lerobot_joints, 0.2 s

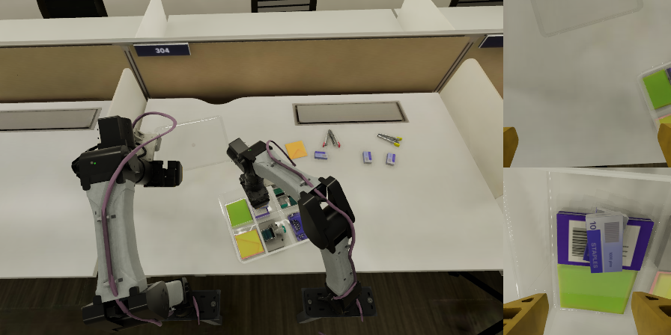R joints 37 118 97 -67 0 103, 320 15 92, 3 2 -100, -91 -41 -3, 56. L joints 12 78 97 -83 7 12, 276 267 313, 46 -2 -89, -3 -100 1, 94. Camera -91 14 915, 54 1 -84, -2 -100 -2
{"right_j1.pos": 37.1, "right_j2.pos": 117.9, "right_j3.pos": 97.2, "right_j4.pos": -67.3, "right_j5.pos": -0.2, "right_j6.pos": 103.2, "right_grip.pos": 59, "left_j1.pos": 11.9, "left_j2.pos": 77.5, "left_j3.pos": 97.4, "left_j4.pos": -83.3, "left_j5.pos": 6.8, "left_j6.pos": 11.6, "left_grip.pos": 100}

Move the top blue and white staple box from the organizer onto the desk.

{"right_j1.pos": 37.2, "right_j2.pos": 119.2, "right_j3.pos": 97.0, "right_j4.pos": -68.5, "right_j5.pos": -0.2, "right_j6.pos": 103.9, "right_grip.pos": 59, "left_j1.pos": 11.9, "left_j2.pos": 77.5, "left_j3.pos": 97.4, "left_j4.pos": -83.3, "left_j5.pos": 6.8, "left_j6.pos": 11.6, "left_grip.pos": 100}
